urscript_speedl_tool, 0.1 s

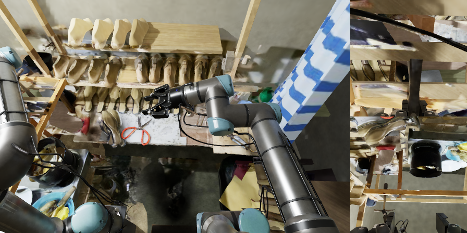R -121 608 460, -92 39 4, -4 0 -100, 59. L -747 659 661, 3 90 43, -100 0 7, 18. Camera 1047, -1 83 56, 100 1 0

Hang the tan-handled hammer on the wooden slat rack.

speedl(in_tool([0.000, 0.000, 0.000, 0.00, 0.00, 0.00]), a=5) # right
rq_move(82) # right
speedl(in_tool([0.028, 0.001, 0.051, 0.00, 0.00, 0.00]), a=5) # left
rq_move(255) # left
